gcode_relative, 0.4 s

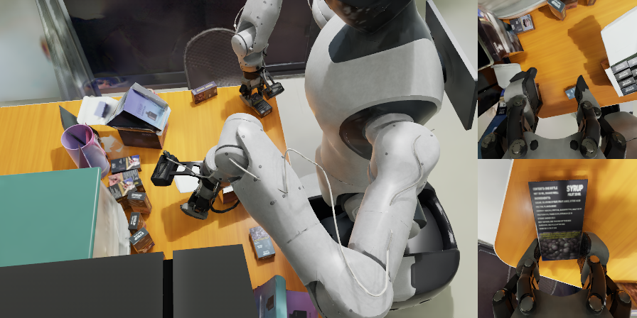R 211 -344 15, -7 20 -98, 85 52 4, 56. L 418 206 318, 42 -2 -91, -30 -95 -11, 50. Camera 353 634 1155, -4 -54 -84, -99 10 -1

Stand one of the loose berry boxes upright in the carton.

T1 G91 G1 X0.7 Y-1.0 Z28.8 A0.2 B0.0 C-0.1 S15.0
T2 G91 G1 X-16.4 Y-24.5 Z3.4 A4.0 B13.4 C-3.3 S50.3
